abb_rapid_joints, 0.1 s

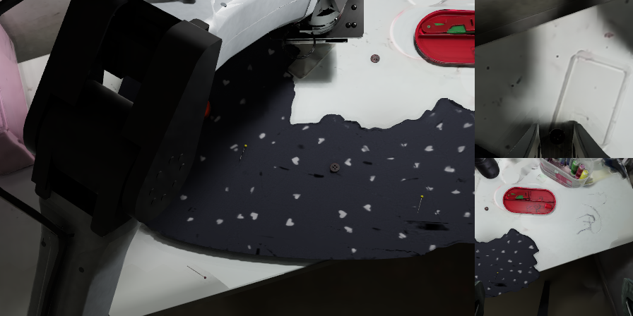R joints -12 77 99 -84 -6 -12, 279 -271 312, 47 1 -88, 3 -100 0, 98. L joints -32 132 99 -37 -12 -29, 457 -10 14, 39 1 -92, 0 -100 -1, 25. Camera -1 3 708, 38 10 -92, 3 -100 -9
T_ROB_R: MoveAbsJ [-12.0,77.5,98.6,-83.5,-6.5,-12.4], vmax, fine, tool0;
T_ROB_R: g_MoveTo 98.1;
T_ROB_L: MoveAbsJ [-31.6,131.8,98.9,-37.4,-12.5,-29.3], vmax, fine, tool0;
T_ROB_L: g_MoveTo 24.9;

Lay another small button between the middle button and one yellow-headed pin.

T_ROB_R: g_MoveTo 98.2;
T_ROB_L: MoveAbsJ [-31.6,132.2,99.0,-37.5,-12.3,-29.3], vmax, fine, tool0;
T_ROB_L: g_MoveTo 5.2;
